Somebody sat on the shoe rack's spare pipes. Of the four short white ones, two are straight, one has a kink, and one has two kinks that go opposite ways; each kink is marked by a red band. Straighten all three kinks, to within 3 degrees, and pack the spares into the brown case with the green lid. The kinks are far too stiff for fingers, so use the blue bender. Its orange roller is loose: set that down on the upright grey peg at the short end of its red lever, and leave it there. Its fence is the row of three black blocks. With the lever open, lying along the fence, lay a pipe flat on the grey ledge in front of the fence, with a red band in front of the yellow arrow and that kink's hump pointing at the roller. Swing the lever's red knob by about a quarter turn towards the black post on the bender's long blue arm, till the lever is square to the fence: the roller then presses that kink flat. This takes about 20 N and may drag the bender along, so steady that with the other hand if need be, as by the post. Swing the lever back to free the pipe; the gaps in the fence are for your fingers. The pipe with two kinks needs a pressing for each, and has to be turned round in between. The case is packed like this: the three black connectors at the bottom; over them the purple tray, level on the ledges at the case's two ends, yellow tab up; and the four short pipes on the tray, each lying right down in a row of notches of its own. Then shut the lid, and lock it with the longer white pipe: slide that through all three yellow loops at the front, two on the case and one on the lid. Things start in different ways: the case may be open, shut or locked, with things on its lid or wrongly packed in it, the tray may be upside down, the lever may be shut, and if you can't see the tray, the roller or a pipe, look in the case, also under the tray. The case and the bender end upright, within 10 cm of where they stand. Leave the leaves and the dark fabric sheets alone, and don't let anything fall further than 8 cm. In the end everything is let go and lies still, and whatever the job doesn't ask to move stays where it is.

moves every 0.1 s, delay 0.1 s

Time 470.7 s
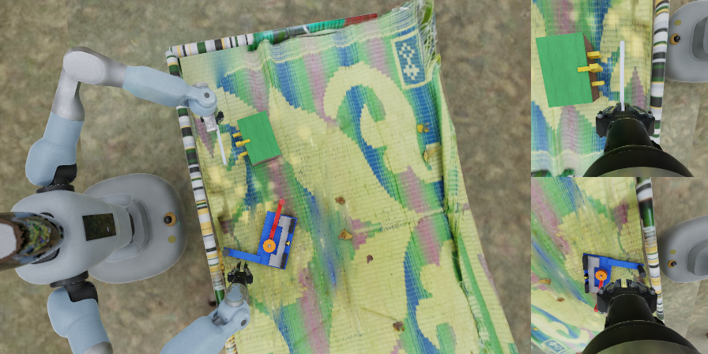C585 R475818193503594535401499511016e407701125 L445833342500600501403500476010e366718352

L495496567501495500491e485516512
L497502565500494500491
L496507566500494500491
L497510555501495500491
L497510543501496501491
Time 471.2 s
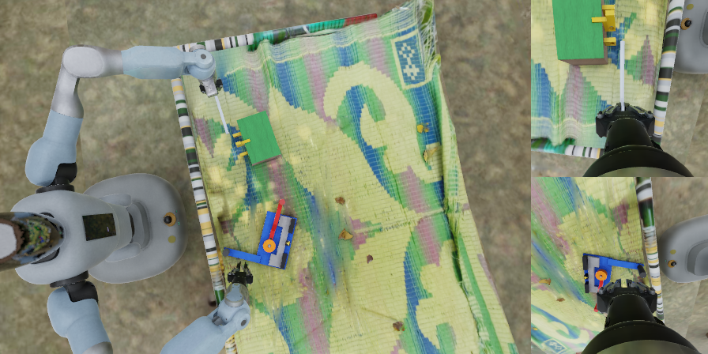C585 R475818193503594535401499511016e407701125 L444835375500600502405501468010e363725355

L506510512
L515510491e514509496
L516509478e511507497
L511509479
L504506488
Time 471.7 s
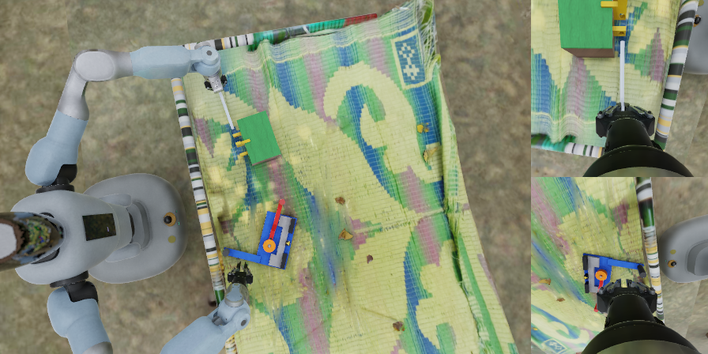C585 R475818193503594535401499511016e407701125 L449838372500600502406500466010e367728354

L501503494
hold
hold
L502500496
L504499494
L505499491
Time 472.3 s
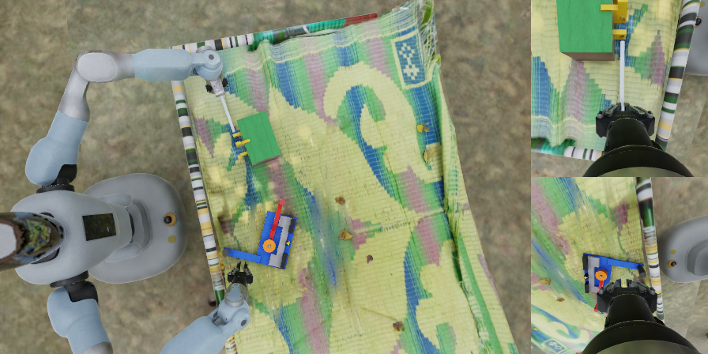C585 R475818193503594535401499511016e407701125 L450839370500600502406500467010e368728354

L503500490
L502501490
L503500490
L504499491
L504499489500500500491
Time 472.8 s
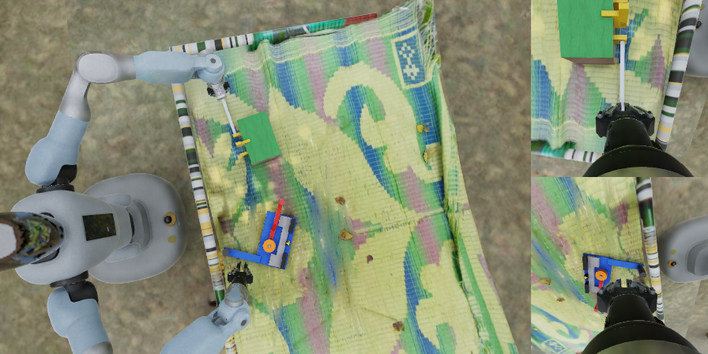C585 R475818193503594535401499511016e407701125 L451839367499600503406500466010e370728353

L504499489
L502499494
L501499498
hold
hold
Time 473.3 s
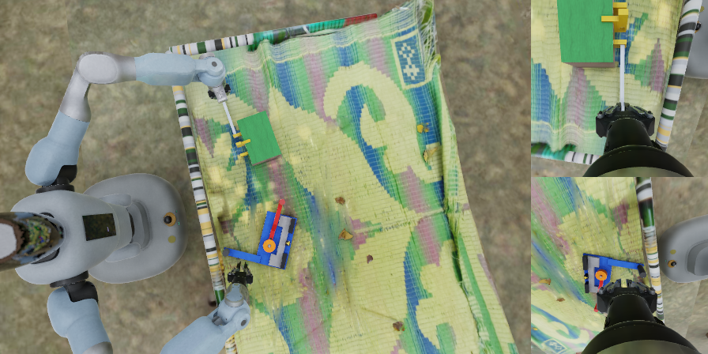C585 R475818193503594535401499511016e407701125 L452838365499600502406500466010e370727353

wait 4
L503500492
L505500485
L507500482
L506500485
L504501488
L503501490
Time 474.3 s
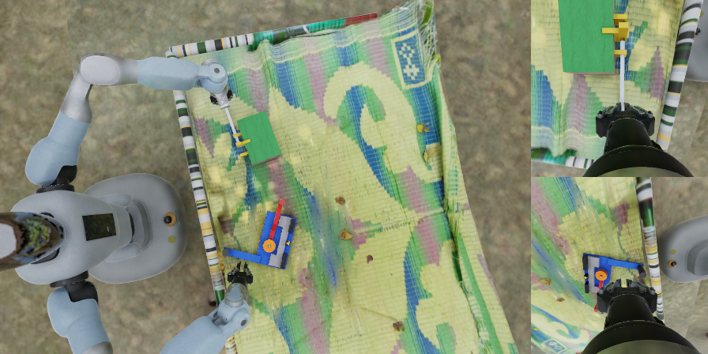C585 R475818193503594535401499511016e407701125 L454838358499600502406500466010e372727351

L502501492
L503501493
L502501493
L502501492
L502502493
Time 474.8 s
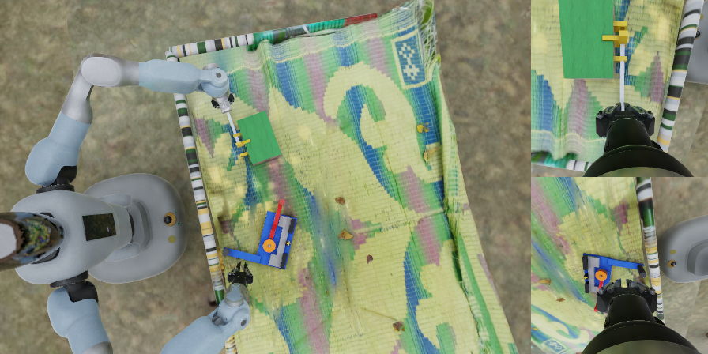C585 R475818193503594535401499511016e407701125 L456838354499600502406500466010e373726351

L501502495
L500502498
hold
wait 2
L502502492500499500491
L505502485
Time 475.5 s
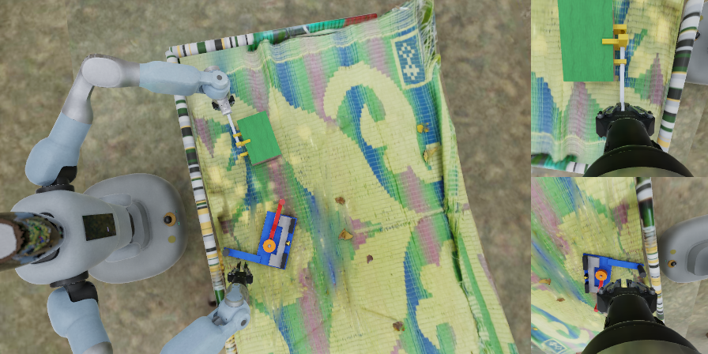C585 R475818193503594535401499511016e407701125 L456839352499600503406500465010e375726350

L508501476
L509501473
L510502472
L509502473
L505501484
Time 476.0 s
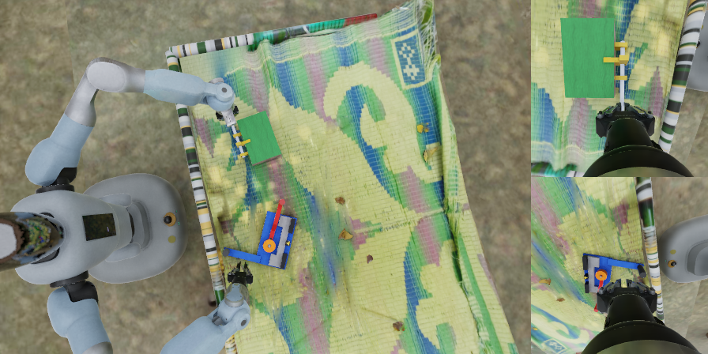C585 R475818193503594535401499511016e407701125 L461839340499600502406500465010e379726347

L504501486
L505501486
L505501483
L504501488
L503502492
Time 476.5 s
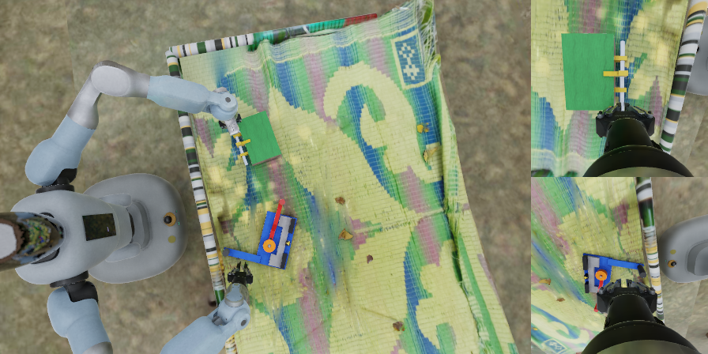C585 R475818193503594535401499511016e407701125 L463839333499600502406500466010e382726345

L502501493
L502501493
L503500493
L503501492
L502501493
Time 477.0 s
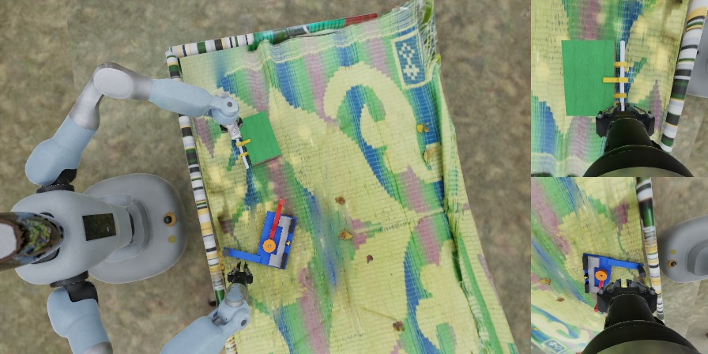C585 R475818193503594535401499511016e407701125 L465839329499600502406500466010e384726343

L501501497e504494495
Le503494496
L499500502
L499500502
hold
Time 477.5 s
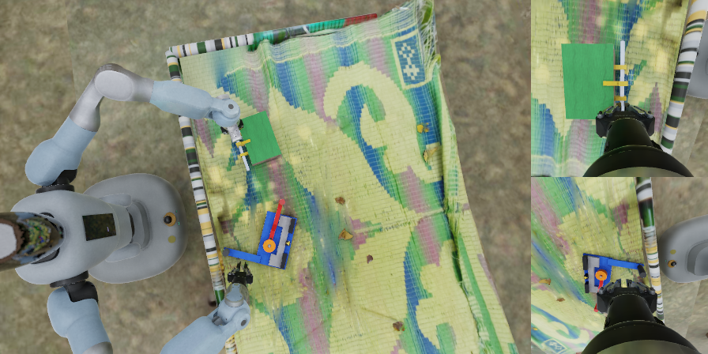C585 R475818193503594535401499511016e407701125 L465840328499600502406500466010e385725342

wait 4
L500500501500500500515
L500500501500500500515
L500500501500500500513
hold
hold
hold
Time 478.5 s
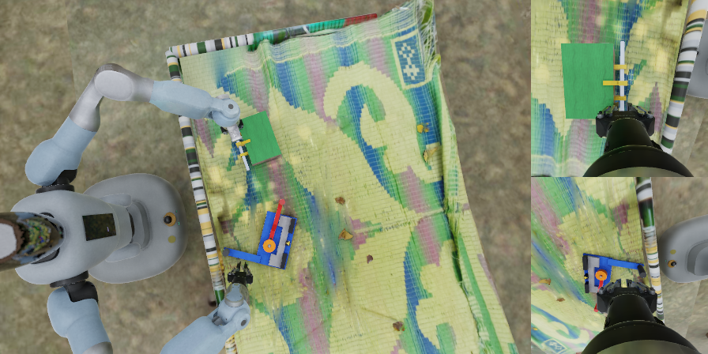C585 R475818193503594535401499511016e407701125 L465839328499600502406500466024e384723342

hold
L500488500
L500475500
L498461499
L494456498
L483459496
L473464494
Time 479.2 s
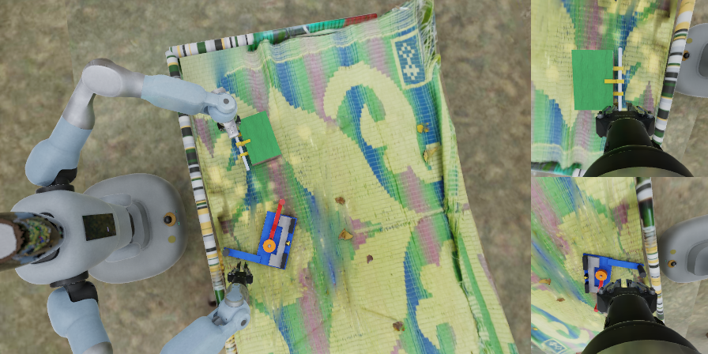C585 R475818193503594535401499511016e407701125 L462822328500600502406500465024e379716343

L471475494
L477481494
L487491496e490485498
L496497497e498489495
hold
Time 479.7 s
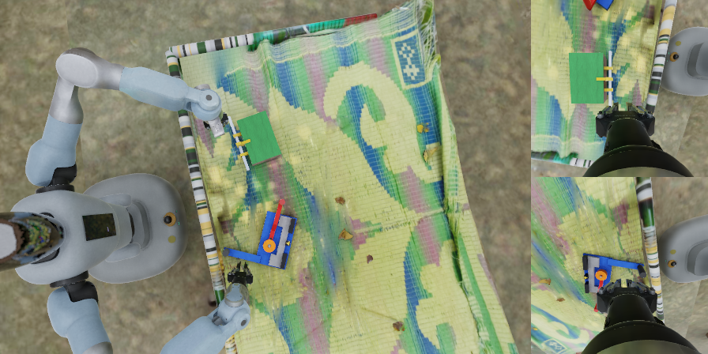C585 R475818193503594535401499511016e407701125 L453815327499600502406500465024e370709346

hold
hold
hold
hold
hold
hold
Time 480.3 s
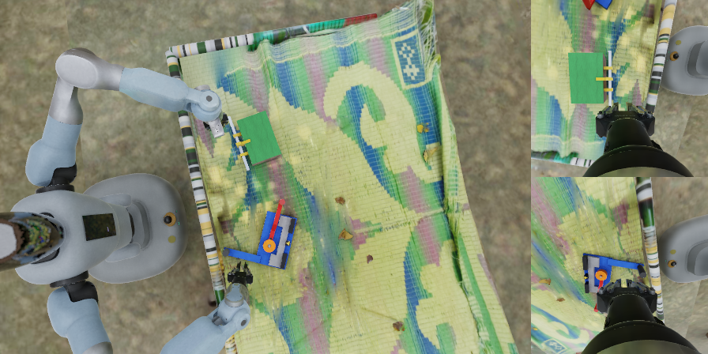C585 R475818193503594535401499511016e407701125 L453815326499600502406500466024e370708345

hold
hold
hold
hold
hold
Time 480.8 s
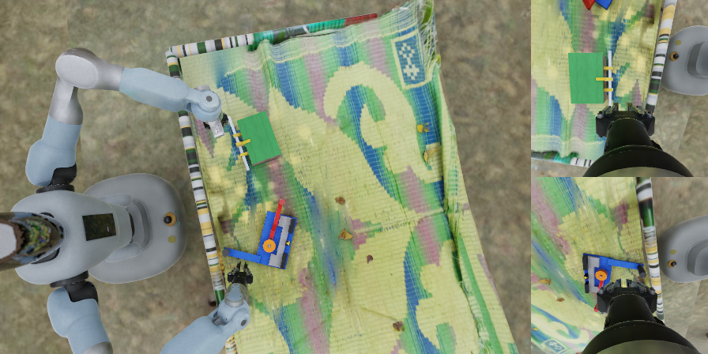C585 R475818193503594535401499511016e407701125 L453815326499600502406500466024e370708345

hold
hold
hold
hold
hold
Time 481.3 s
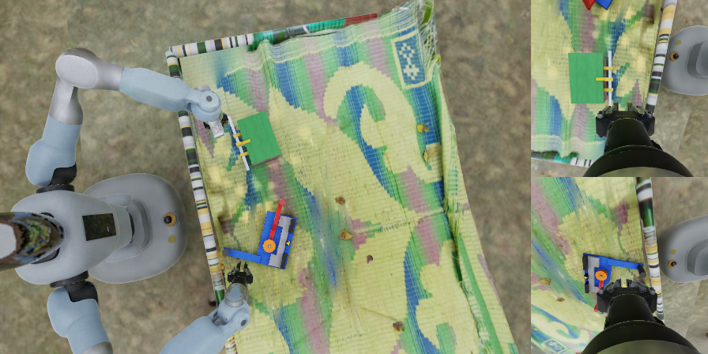C585 R475818193503594535401499511016e407701125 L453815326499600502406500466024e370708345

done
